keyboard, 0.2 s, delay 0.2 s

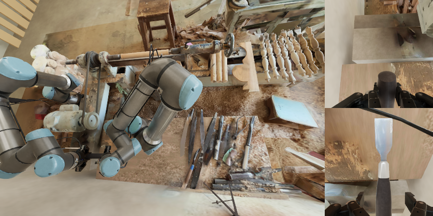R -504 732 -79, -63 77 5, -7 0 -100, 77. L -584 683 -73, -30 95 2, 6 0 100, 31. Camera 900, -18 94 28, 98 18 0

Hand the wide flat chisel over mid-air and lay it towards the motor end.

R> d5 r4 s1 q3 l2 z11 L> a1 f7 q4 l3 x31
